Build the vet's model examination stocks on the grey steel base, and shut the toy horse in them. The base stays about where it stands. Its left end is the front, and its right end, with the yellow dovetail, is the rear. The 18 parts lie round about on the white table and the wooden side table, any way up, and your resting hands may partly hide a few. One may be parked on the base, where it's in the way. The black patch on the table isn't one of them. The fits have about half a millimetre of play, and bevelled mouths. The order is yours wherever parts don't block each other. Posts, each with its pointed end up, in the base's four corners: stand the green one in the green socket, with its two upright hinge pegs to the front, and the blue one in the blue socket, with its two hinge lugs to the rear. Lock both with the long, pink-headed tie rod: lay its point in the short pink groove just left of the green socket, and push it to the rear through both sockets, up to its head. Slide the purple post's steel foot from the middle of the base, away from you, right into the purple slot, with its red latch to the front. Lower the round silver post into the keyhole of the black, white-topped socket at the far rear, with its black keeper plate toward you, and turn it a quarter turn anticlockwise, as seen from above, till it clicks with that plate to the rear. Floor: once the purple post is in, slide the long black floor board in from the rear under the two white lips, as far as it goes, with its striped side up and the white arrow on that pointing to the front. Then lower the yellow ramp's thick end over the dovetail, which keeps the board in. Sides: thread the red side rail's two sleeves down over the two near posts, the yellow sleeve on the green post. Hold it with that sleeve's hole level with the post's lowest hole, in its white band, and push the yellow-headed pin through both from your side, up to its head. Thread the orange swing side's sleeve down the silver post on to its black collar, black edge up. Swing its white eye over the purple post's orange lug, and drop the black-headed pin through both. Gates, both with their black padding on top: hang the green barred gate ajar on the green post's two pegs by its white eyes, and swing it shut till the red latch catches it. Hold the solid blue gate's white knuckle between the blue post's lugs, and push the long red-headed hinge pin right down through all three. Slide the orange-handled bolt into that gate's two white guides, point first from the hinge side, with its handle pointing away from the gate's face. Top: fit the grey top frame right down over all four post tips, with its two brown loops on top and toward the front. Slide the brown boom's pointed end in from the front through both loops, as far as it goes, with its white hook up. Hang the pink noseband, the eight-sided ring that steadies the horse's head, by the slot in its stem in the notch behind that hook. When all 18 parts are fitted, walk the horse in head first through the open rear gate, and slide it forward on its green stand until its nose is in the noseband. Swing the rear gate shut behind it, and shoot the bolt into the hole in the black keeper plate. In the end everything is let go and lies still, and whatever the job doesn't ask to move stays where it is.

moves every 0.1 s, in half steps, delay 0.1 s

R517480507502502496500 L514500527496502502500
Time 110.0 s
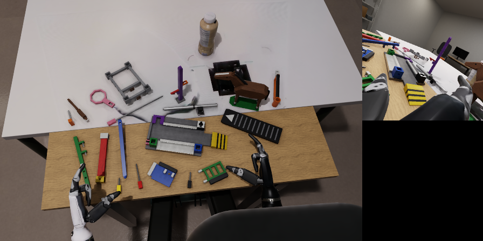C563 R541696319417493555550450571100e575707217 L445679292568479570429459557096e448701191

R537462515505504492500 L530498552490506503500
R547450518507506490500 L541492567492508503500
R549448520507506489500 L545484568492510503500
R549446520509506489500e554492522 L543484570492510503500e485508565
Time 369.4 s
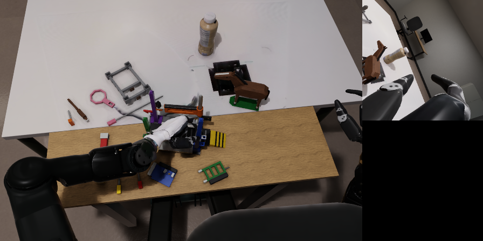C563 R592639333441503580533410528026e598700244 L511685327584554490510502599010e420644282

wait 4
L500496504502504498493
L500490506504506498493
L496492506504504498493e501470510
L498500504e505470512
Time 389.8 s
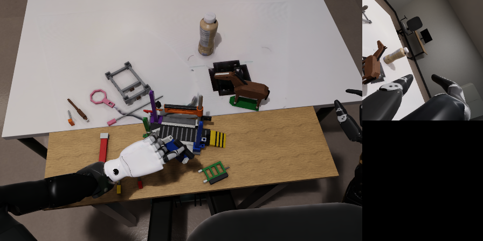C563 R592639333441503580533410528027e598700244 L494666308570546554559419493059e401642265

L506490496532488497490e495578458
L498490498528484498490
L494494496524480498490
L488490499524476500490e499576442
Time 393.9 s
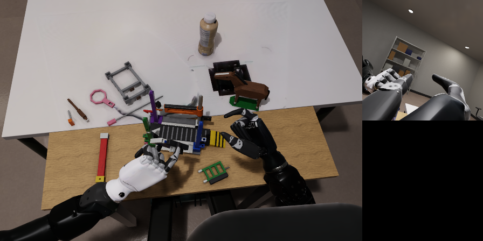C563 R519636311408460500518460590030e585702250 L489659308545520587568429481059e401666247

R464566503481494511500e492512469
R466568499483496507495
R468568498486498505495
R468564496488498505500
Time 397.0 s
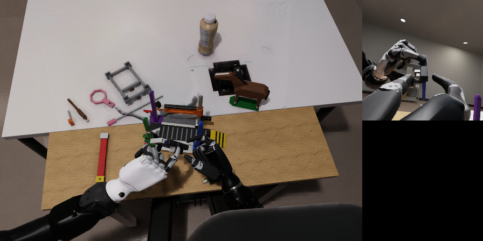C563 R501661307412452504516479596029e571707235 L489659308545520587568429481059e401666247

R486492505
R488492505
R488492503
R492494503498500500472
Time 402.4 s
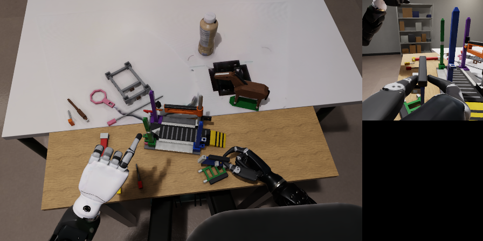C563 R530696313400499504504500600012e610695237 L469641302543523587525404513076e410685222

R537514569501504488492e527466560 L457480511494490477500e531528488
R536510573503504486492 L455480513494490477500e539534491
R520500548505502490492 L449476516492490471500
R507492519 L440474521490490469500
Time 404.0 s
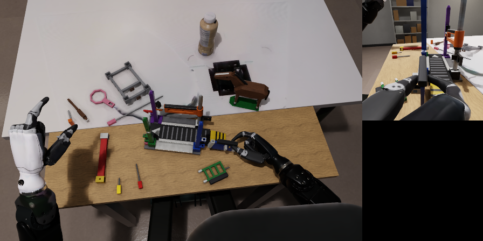C563 R536699325400507505505499600012e616688248 L430634316552506585454418534076e423694226

L474516502499500490500
L478514502499500492500
L482510501500500494500
L484508501500500494500
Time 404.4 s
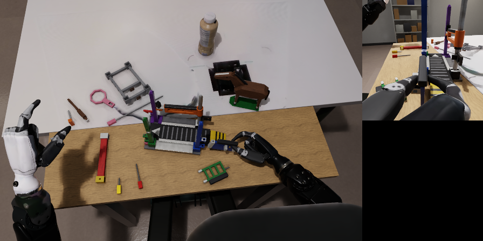C563 R537699325400507505505499600012e616687249 L425637316553503585450421534076e424695225

L484508503498500494500
Re507490509 L484508503498500494500
Re509490509 L486506501
L492504501
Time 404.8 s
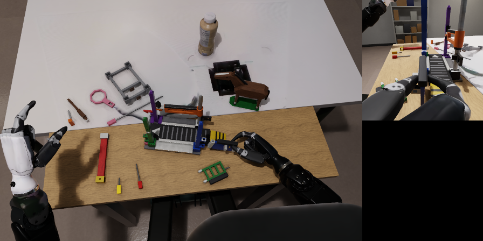C563 R536699325400507505505499600012e617687249 L423638316553502585447422534076e424695225

L498502500
hold
hold
hold
hold
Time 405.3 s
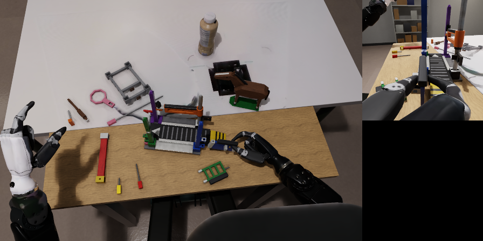C563 R537699325400507505505499600012e617686250 L423638316553502585447422535076e424695224

R494500504500500504492
R487500507
R485500507498498504492
R486498501
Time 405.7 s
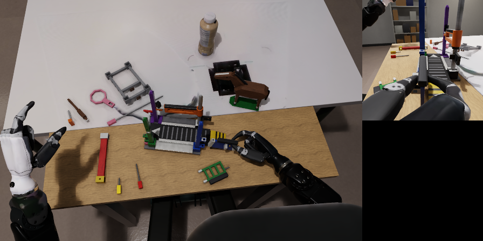C563 R536699327400506506506500600012e617686251 L423638316553502585447422535076e424695224

R492500499
R494502498
R496502498
R494500498
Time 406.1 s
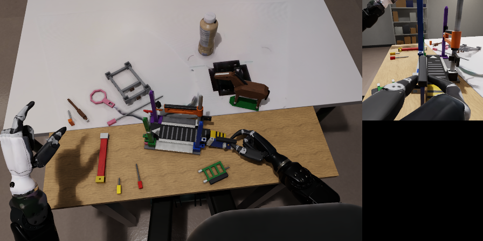C563 R536699327400505506506500600012e616687251 L423638316553502585447422535076e424695224

R494500498
R496500498
hold
hold
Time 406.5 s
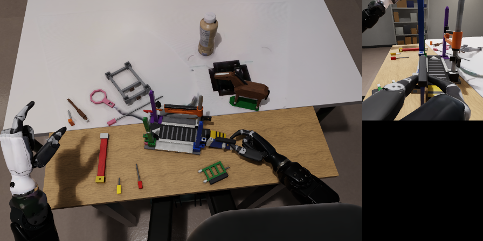C563 R535699326400505505505500600012e615687251 L423638316553502585447422535076e424695224

hold
R496502498
R494504498502500502492
R490504497
R490506497502498500492
R494506498
R498506500
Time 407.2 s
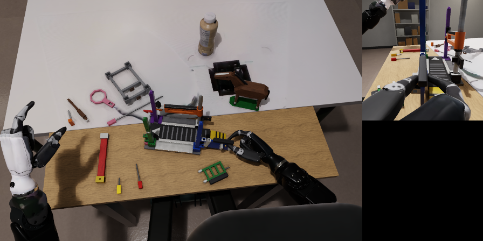C563 R533699326400504504504500600012e615688251 L423638316553502585447422535076e424695224

R500506500
R500506500
R500508500
R500508498
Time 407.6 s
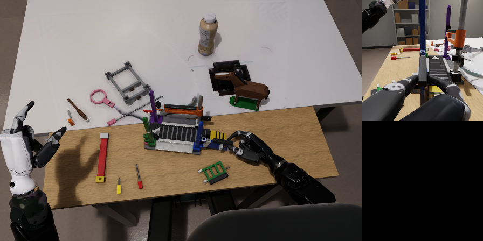C563 R533700326400504505504499600012e614688251 L423638316553502585447422535076e424695224

R500506498
R500504498
hold
hold
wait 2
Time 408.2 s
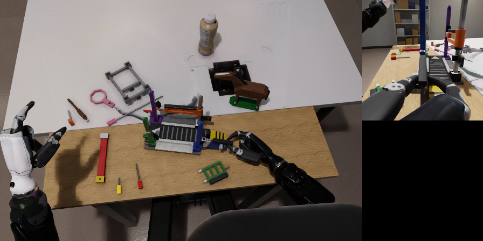C563 R533700326400504504504499600012e614688251 L423638316553502585447422535076e424695224

hold
R498500500498500496492
R496498500498500494492
R496498500499500492492
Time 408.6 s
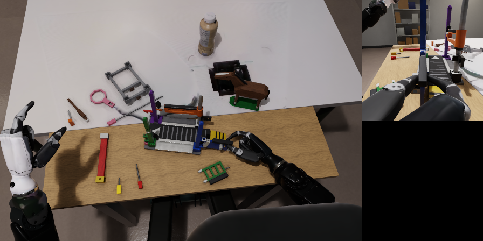C563 R532700326400505504504499600012e614688252 L423638316553502585447422535076e424695224

R496498502499500490492
R496498502499500490492
R498498502499500490492
R498500502499500490492
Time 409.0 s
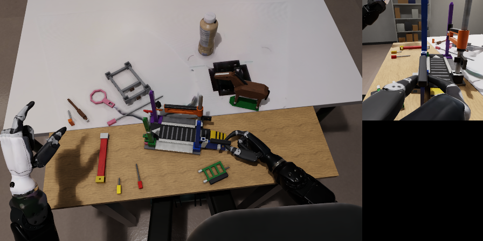C563 R531699326401510504504500600012e615687253 L423638316553502585447422535076e424695224

R496498502499498490492e516476523
R500500500500500500492
R500500500500500500492
hold
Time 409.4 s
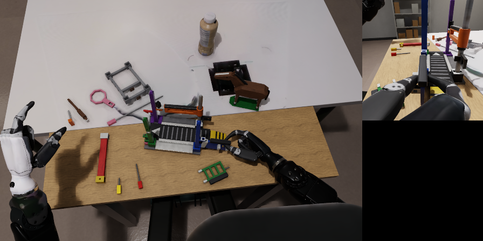C563 R531699326401513504504499600012e617684255 L423638316553502585447422535076e424695224

hold
hold
R496496504499500492492
R494492506497498482492
R500500500500500500492
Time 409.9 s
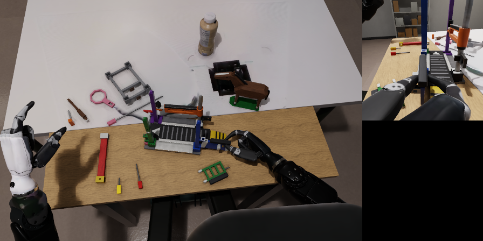C563 R531699326402518504504500600012e617684256 L423638316553502585447422535076e424695224

R500500500500500500492
hold
hold
hold
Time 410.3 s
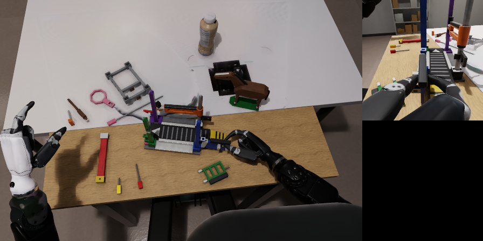C563 R531699326402518504504501600012e617683256 L423638316553502585447422535076e424695224

hold
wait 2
R506498502
R512496503
R510494503500498502492
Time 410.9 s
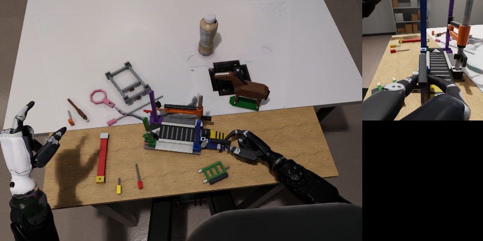C563 R531699326402518504504501600012e618682257 L423638316553502585447422535076e424695224

R514494503e519476512
R518492503e521472512
R517490509
R511490509
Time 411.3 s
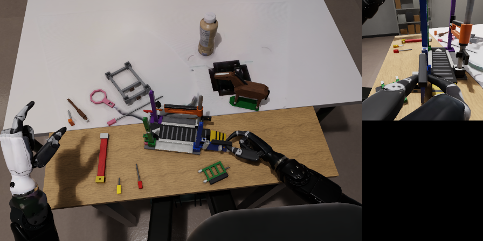C563 R533699326402518502502502600012e620680258 L423638316553502585447422535076e424695224

R504492504
R502494504
R504494504
R502492504
R502494502
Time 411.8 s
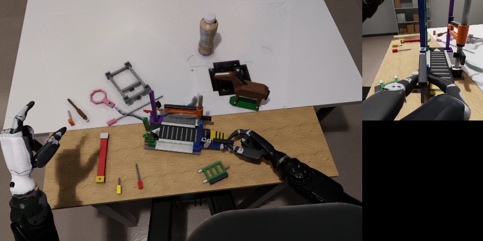C563 R534699326402518502503502600012e620679258 L423638316553502585447422535076e424695224

R502496502
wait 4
R500504500504500504492
R498508498505502508492
R498514496
R495516492
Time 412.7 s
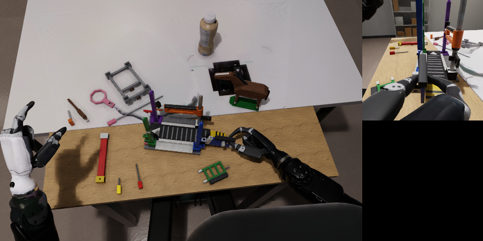C563 R534698327401514505505499600012e620680257 L423638316553502585447422535076e424695224

R494512494
R494510496
R494510496
R496510494
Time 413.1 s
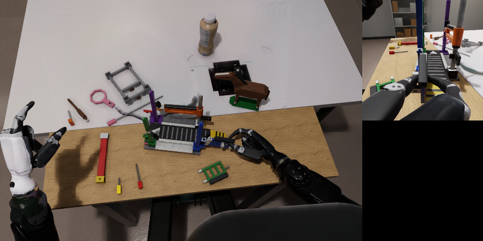C563 R534699327401514506505499600012e619681257 L423638316553502585447422535076e424695224

R494508494e502496504
R494508494e502496504
R496506496
hold
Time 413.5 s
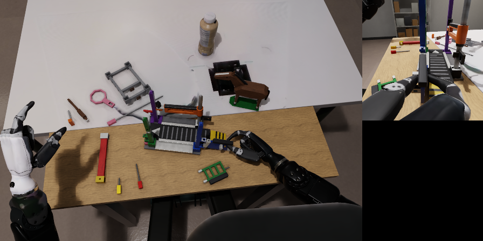C563 R533700326401513504504499600012e619681257 L423638316553502585447422535076e424695224

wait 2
R498500500500500496492
R496498500501500492492
R496496500501500490492
R494496498501498490492
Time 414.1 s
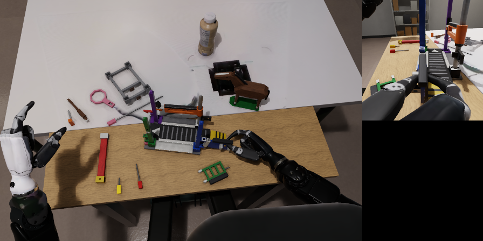C563 R533700327402517505504499600012e620680258 L423638316553502585447422535076e424695224

R494496498499498490492
R494496498499498490492
R492496497499500490492e508474525
R492498497499500492492e510470527
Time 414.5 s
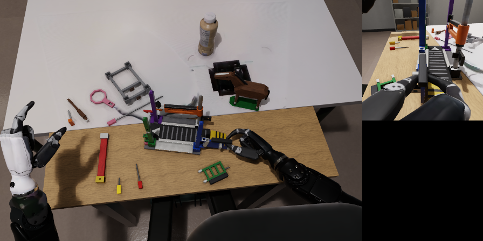C563 R532699327403523505505499600012e620677261 L423638316553502585447422535076e424695224

R500500500500500500492
R500500500500500500492
hold
hold
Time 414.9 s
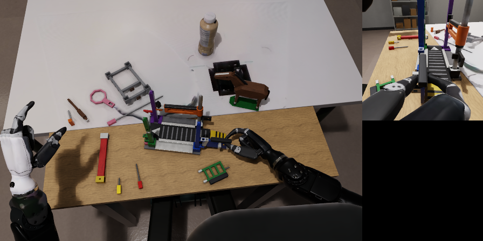C563 R532699327403523505505499600012e621675263 L423638316553502585447422535076e424695224

hold
hold
hold
hold
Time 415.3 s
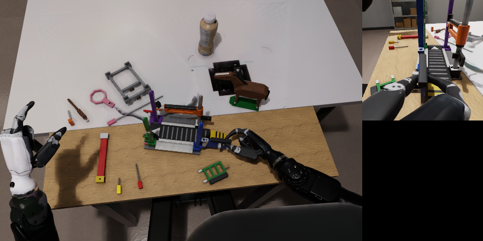C563 R532699327403523505505499600012e621675263 L423638316553502585447422535077e424695224

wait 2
R496498500498500494492
R492494499499500488492
R488492497499498484492
R488492497499496484492e505458541
R492496497499496490492e503464532
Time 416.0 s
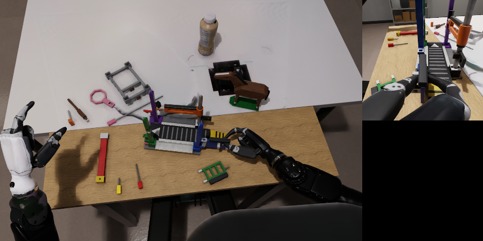C563 R531698327406533505505500600012e621672266 L423638316553502585447422535077e424695224

R500500500500500500492
R500500500500500500492
hold
hold
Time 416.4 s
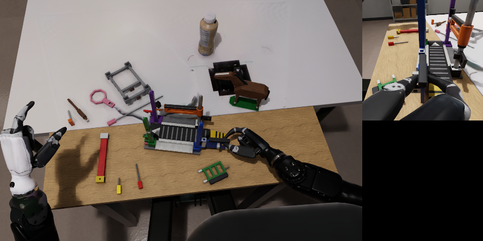C563 R530697326406533505505500600012e622669268 L423638316553502585447422535077e424695224

hold
hold
L526514502495508508500
L552528504489516517500
L546524504491514515500
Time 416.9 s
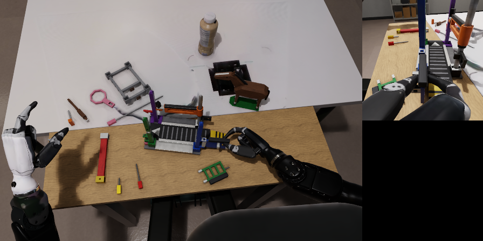C563 R530697326406533505505500600012e622669268 L427641317557507582452422540077e423695224

L546522502493514517500
L558530503488516523500
L548524502491514517500
L546524500493514517460
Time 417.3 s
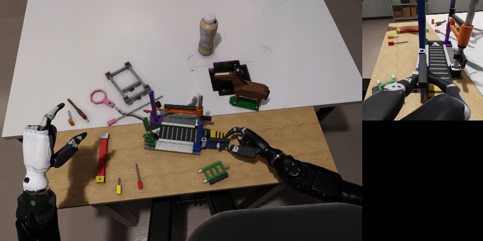C563 R530697326406533505505500600012e622669268 L437646317563520575467419549068e421693223

L556532500490516523460
L546524500493514517474
L546524500495514518493
L554534500492518523500e471480506
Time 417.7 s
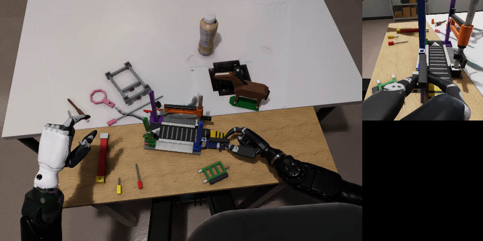C563 R530697326406533505505500600012e622669268 L445651317566531568480419555031e418692223

L542526499493514517500e472480504
L538528499494514522500
L548536498494516528500
L556542496492520531500
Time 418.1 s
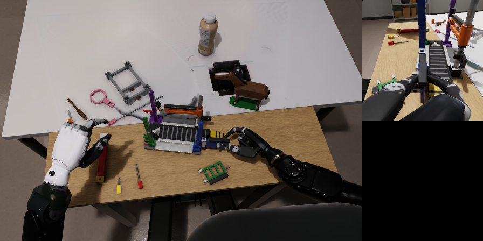C563 R530697326406533505505500600012e622669268 L455657317567545559500421561031e414689225

L555544494494520532500
L549544494496518532500e466468519
L545546491494518532500e462462519
L535546491493518534500
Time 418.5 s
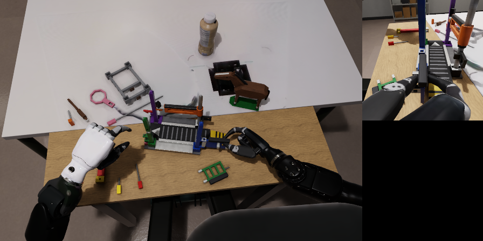C563 R530697326406533505505500600012e622669268 L465667316562562548524426563031e411685228

L531546490496518532500
L529546486498518532500
L525548486497518534500e468458524
L519544485497518534500e462448525
